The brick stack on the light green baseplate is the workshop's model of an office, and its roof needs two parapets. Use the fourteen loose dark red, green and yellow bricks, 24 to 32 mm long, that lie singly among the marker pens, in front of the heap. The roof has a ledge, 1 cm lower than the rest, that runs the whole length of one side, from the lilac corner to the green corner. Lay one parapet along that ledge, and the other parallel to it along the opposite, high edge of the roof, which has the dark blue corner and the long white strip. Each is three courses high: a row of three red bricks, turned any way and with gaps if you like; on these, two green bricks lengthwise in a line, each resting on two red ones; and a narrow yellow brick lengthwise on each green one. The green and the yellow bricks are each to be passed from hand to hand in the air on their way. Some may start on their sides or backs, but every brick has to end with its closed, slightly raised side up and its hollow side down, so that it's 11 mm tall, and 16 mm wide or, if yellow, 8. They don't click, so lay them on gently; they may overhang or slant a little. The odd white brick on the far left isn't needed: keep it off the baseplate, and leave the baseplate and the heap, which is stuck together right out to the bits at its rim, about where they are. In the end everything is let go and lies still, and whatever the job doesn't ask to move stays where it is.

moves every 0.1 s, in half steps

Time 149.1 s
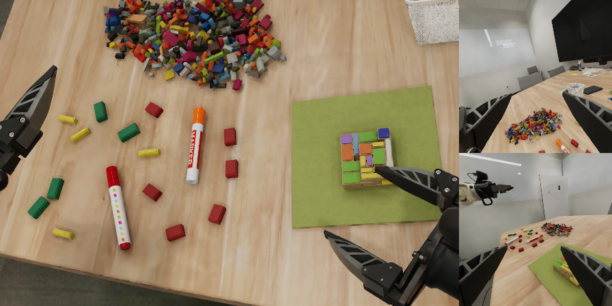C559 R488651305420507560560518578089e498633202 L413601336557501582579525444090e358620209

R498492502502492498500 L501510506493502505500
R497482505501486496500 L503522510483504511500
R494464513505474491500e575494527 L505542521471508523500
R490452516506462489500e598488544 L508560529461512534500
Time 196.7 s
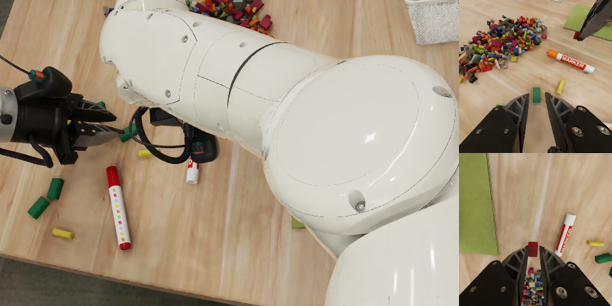C559 R449667344500599517400501494014e502577278 L403671352553581524542500409027e347590266

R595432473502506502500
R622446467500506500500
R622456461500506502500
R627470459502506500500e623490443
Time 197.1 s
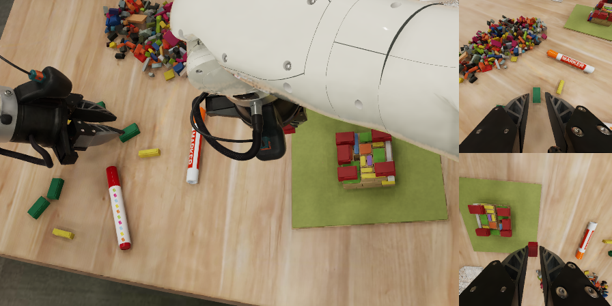C559 R474657337500598518400501499014e527570273 L403671352553581524542500409027e347590266

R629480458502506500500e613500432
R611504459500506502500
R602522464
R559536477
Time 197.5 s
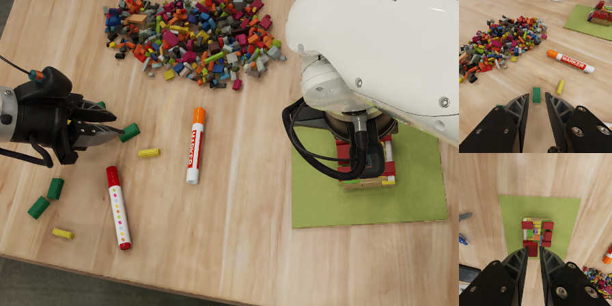C559 R496659330501598518400501502014e544571261 L403671352553581524542500409027e347590266

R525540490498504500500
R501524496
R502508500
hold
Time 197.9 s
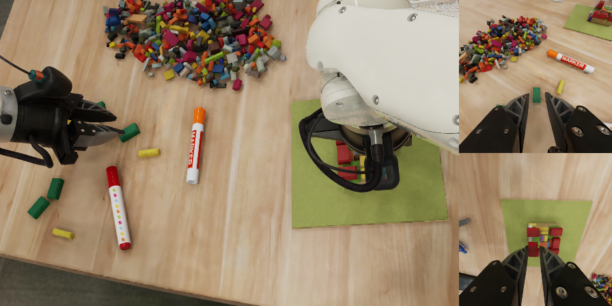C559 R498663328501598517400500503014e545573260 L403671352553581524542500409027e347590266

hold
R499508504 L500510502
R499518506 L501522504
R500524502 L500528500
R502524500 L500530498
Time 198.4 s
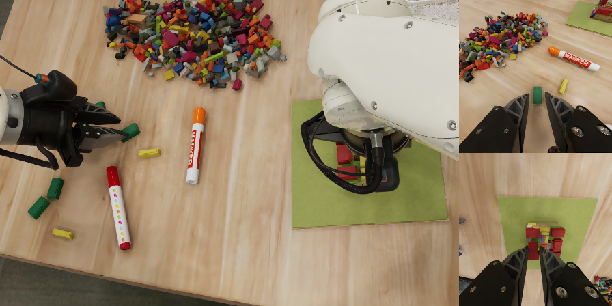C559 R497667329501598518400500503014e544574261 L403674353553581524542500409027e349592267

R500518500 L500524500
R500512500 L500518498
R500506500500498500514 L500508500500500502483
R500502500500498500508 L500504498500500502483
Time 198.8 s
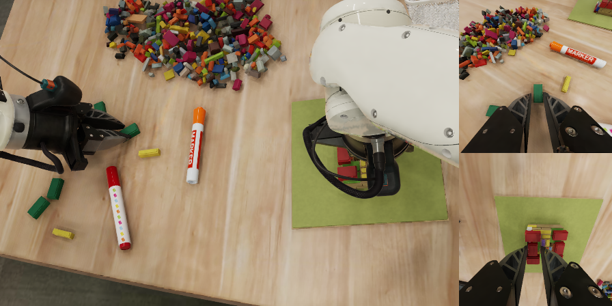C559 R497669329501598518400500502021e544575261 L403677353553581524542500409017e350593267

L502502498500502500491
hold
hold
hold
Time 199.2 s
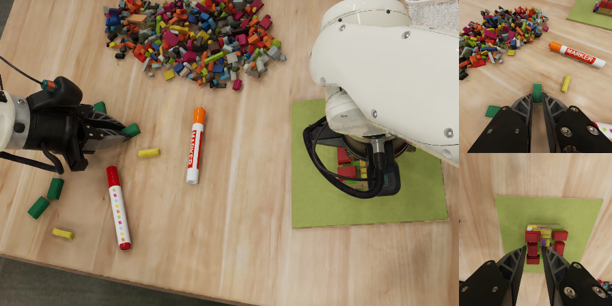C559 R497669329501598518400500502023e544575261 L403677353553581524541500409015e349593267

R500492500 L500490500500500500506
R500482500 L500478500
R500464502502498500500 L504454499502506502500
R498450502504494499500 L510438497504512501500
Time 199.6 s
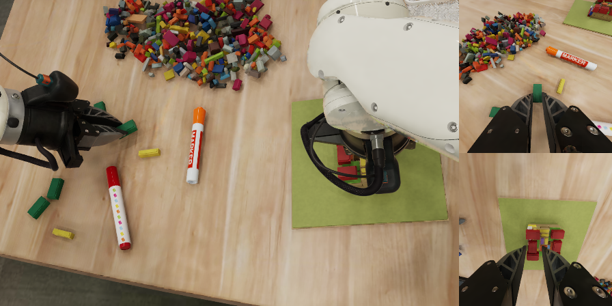C559 R497665328501598518400500501023e545573260 L404671352553582523538501408015e348591267

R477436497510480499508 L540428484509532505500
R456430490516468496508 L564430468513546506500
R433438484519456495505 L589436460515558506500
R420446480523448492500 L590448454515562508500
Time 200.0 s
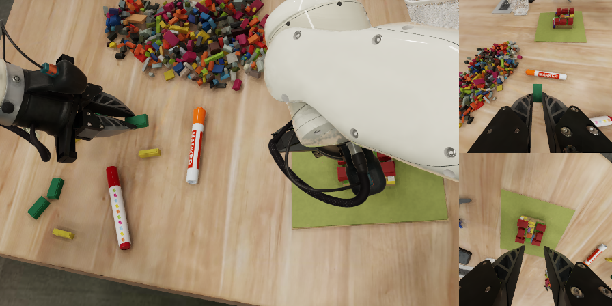C559 R487652326498596529403506475030e547569259 L417659345554583511504511401015e348586269

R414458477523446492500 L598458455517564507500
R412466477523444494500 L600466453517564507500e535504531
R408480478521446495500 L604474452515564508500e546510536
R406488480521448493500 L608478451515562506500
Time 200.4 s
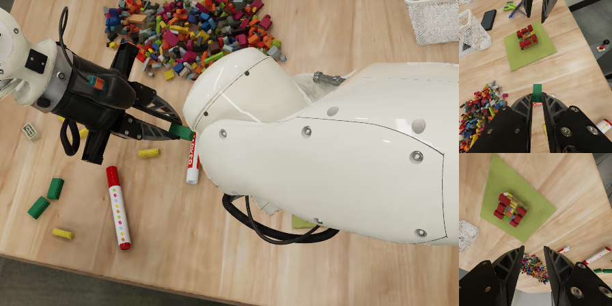C559 R469647322489590542421518442030e545568261 L438653335551586496458521412015e355586276

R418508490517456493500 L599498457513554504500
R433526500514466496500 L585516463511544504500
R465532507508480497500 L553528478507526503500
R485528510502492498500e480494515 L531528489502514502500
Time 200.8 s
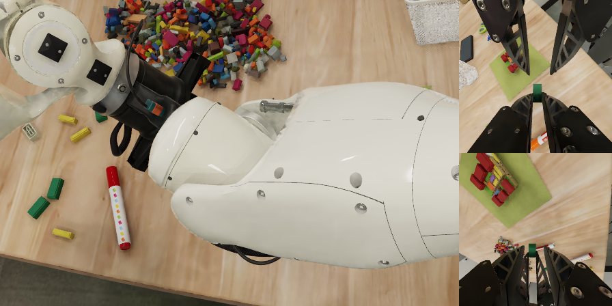C559 R457651322482587546435525428030e540570265 L453656329547588489436525428015e365588282

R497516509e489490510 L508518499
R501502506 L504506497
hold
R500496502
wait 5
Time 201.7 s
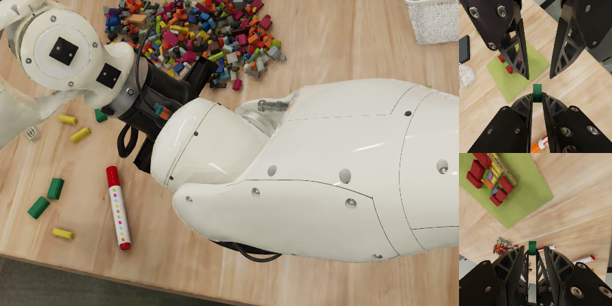C559 R457652323482587546436525428030e538569267 L454657329546588489435525428015e366588282

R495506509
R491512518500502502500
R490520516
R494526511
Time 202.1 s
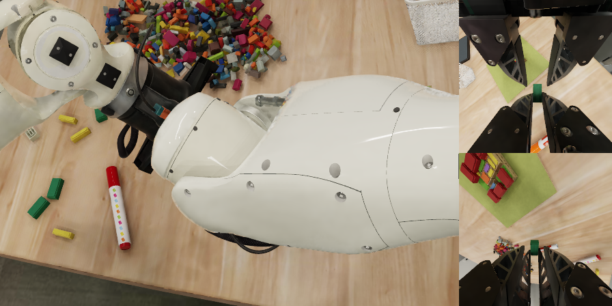C559 R456654326482586547435525428030e536570268 L454657329546588488435525428015e366588282

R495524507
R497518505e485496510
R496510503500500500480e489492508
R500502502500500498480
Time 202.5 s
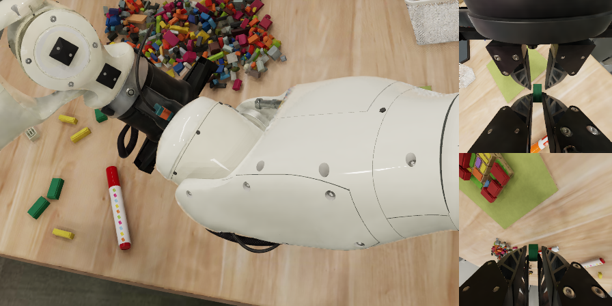C559 R455657327481586547435525428018e534570269 L454657329546588489435525428015e366588282

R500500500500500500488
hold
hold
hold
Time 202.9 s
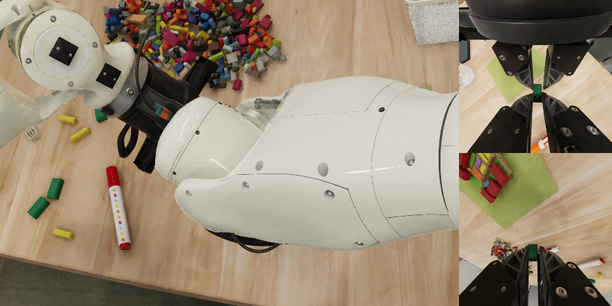C559 R455657327482586547435525428014e534570269 L454657329546588489435525428015e366588282

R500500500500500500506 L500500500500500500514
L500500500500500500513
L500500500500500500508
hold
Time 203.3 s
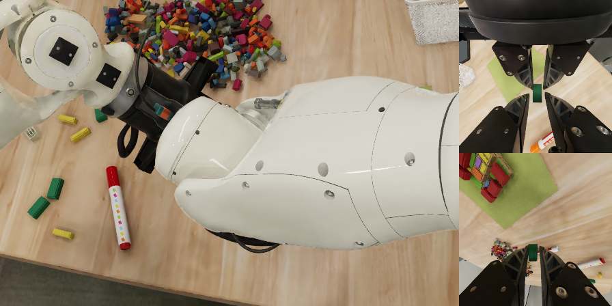C559 R455657327482586547435525428014e534570269 L454657329546588489435525428026e366588282

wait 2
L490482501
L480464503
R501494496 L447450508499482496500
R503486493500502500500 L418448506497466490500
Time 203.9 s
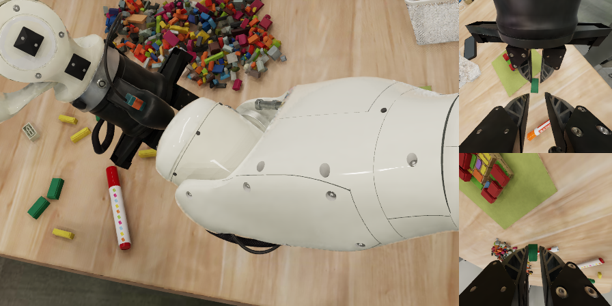C559 R456657326482586547435525429014e535569269 L446650329549587491441525423026e359585278

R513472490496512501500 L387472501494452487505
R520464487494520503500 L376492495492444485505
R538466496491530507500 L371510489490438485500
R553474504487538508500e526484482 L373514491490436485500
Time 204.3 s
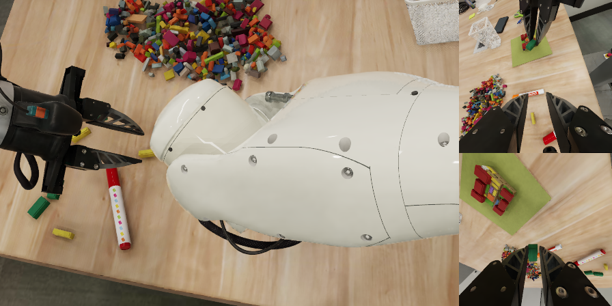C559 R462651324487589544422518440014e539568266 L422648329559580509482524405031e339581260

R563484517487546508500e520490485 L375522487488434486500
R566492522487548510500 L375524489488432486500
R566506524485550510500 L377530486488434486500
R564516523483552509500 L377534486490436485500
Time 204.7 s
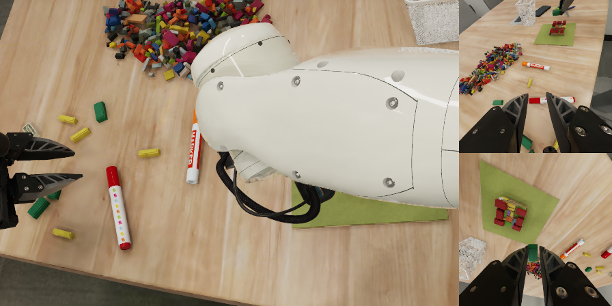C559 R475650329496593537405508471014e542567264 L397653328559574532532515407031e329571243

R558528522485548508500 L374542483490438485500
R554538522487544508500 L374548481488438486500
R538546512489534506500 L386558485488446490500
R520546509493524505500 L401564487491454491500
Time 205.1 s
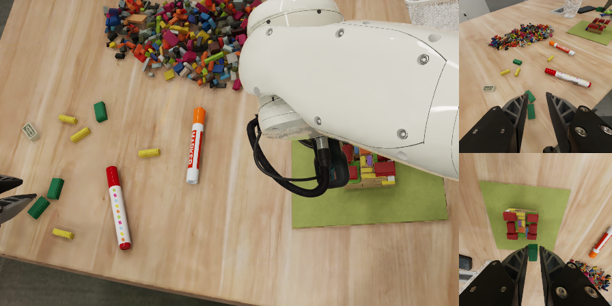C559 R485658333501595530400501499014e541571264 L373663325549571550569504427031e327564236

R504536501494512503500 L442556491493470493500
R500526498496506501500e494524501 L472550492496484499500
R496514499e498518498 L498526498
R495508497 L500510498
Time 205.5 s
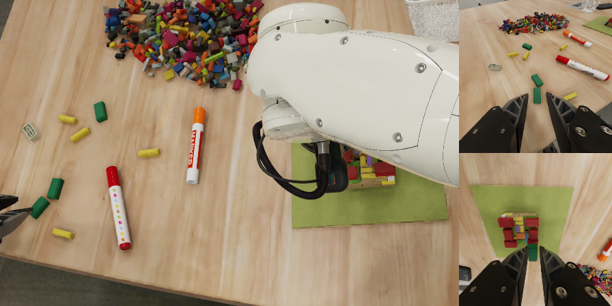C559 R486662333501596528400500503014e540575264 L367670324545572553576501435031e327566237

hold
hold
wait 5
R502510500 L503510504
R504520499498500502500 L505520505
